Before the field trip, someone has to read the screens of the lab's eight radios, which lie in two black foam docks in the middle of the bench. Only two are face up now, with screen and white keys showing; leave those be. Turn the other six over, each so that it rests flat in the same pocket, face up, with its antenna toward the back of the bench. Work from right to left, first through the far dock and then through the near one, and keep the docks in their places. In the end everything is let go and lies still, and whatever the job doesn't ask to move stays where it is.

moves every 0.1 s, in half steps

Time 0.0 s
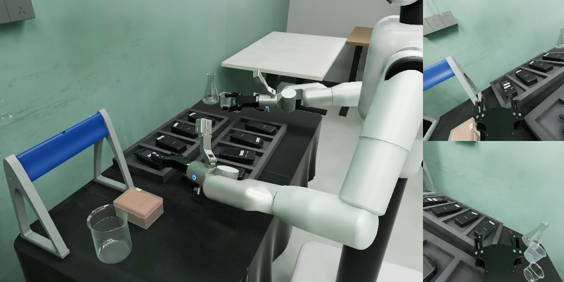C530 R513635570402509519515466593071e652613542 L462636466428511569568535565071e567609369

R483500496496506497494 L512484517493506507500
R465500492491510491494 L527470535486514514500
R454494484485514490500 L534456548480520519481
R454494486480518488500 L537454550478520519481
R468492486487512494500 L524466533486514514488
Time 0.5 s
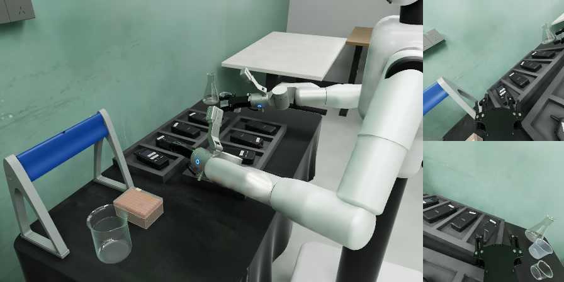C530 R506637569406521528523474594065e645615539 L468628474436512576569551551053e564607366

R468494488487512494500 L527468535486514514500
R464506490484516488500 L532466542480518519500
R468498488487512494500 L525466535488514514500
R471500492487512494500 L524466533486514514500
R471514496482518488500 L534464542478518519500
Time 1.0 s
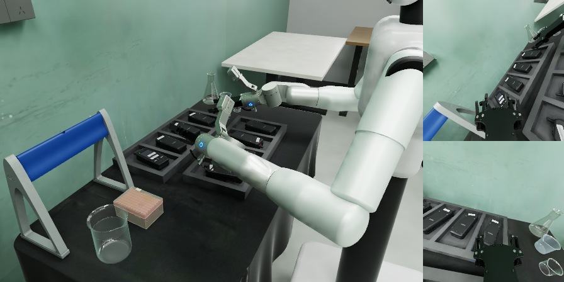C530 R499639568413533537533482593065e635617534 L474621483444516581567567533053e559604366

R475506493487512492500 L525466535486514514500
R479506493487512492500 L524466533486514514500
R484516500484518488500 L531464540480518519500
R483506494487514494500 L524464533488516514500
R487506496487514492500 L524466533486514514500
